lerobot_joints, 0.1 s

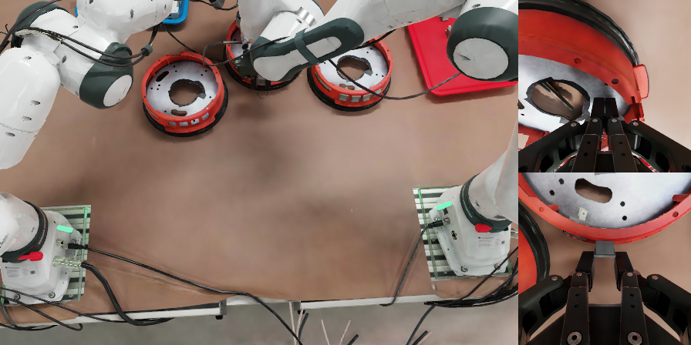R joints 48 27 5 -112 -4 138 61, 374 -34 67, 0 0 -100, -9 -100 0, 24. L joints -46 61 9 -59 -38 126 -92, 568 -72 48, -11 -39 -92, 94 -33 3, 0. Camera -249 8 1085, 34 -2 -94, -7 -100 0
{"right_j1.pos": 48.0, "right_j2.pos": 27.2, "right_j3.pos": 4.5, "right_j4.pos": -111.9, "right_j5.pos": -4.2, "right_j6.pos": 138.2, "right_j7.pos": 61.0, "right_grip.pos": 29, "left_j1.pos": -45.6, "left_j2.pos": 61.1, "left_j3.pos": 9.0, "left_j4.pos": -59.5, "left_j5.pos": -38.0, "left_j6.pos": 126.3, "left_j7.pos": -92.0, "left_grip.pos": 0}

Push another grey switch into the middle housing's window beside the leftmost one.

{"right_j1.pos": 47.7, "right_j2.pos": 27.4, "right_j3.pos": 4.5, "right_j4.pos": -111.6, "right_j5.pos": -4.0, "right_j6.pos": 138.1, "right_j7.pos": 60.2, "right_grip.pos": 0, "left_j1.pos": -45.3, "left_j2.pos": 62.5, "left_j3.pos": 8.4, "left_j4.pos": -60.5, "left_j5.pos": -38.5, "left_j6.pos": 127.0, "left_j7.pos": -90.5, "left_grip.pos": 0}
